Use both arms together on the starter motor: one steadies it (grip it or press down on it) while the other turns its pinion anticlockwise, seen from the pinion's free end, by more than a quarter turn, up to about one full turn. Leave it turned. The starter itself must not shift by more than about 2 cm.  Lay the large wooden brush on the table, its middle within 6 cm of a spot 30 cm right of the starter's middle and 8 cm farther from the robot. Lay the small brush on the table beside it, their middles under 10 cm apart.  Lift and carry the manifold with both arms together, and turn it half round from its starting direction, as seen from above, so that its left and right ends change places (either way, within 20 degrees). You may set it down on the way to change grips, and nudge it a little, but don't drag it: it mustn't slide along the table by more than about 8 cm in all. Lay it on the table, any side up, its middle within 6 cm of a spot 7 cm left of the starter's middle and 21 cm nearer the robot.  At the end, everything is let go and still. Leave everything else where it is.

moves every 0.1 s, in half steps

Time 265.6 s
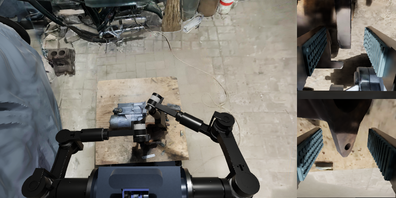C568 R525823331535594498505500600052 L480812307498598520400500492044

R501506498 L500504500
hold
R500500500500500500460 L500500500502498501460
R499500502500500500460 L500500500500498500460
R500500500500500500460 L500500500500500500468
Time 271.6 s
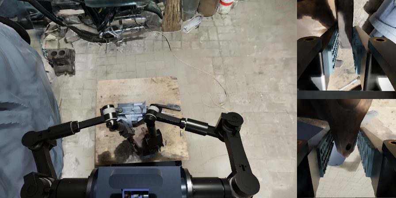C568 R505810283512593467593501538028 L464799314518598510449500586014

R484498479498518499490 L499500504500518500490
R482500478498518499490 L497500503500518500490
R488500483501512498490 L499500502500512500490
R489498486501512498490 L500500500500512500490
R484498482498516499490 L500500503500516500490
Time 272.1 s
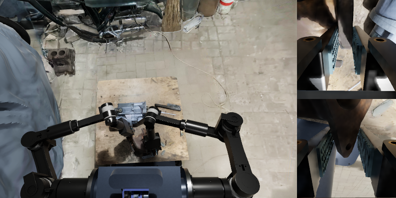C568 R501810279508593466596501526028 L464799315520598508460500592014

R482500480498518499490 L500500503500518500490
R481500482500518500490 L500500503500518500490
R487498487500512500490 L499498502502512501490
R487498487498512499490 L499500502502512501490
R483498483500518497490 L502500501499518502490
